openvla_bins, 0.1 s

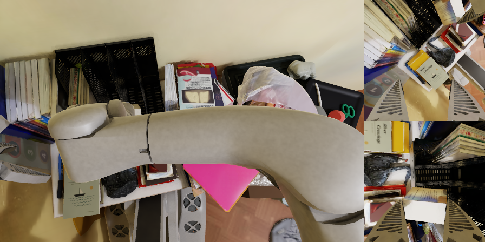R -167 8 651, -10 1 100, -14 -99 0, 105. L -388 106 508, 3 28 96, 81 55 -19, 119. Camera 832, 3 -30 -95

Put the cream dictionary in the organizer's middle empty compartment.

128 126 132 134 139 129 138 128 128 128 128 128 128 252
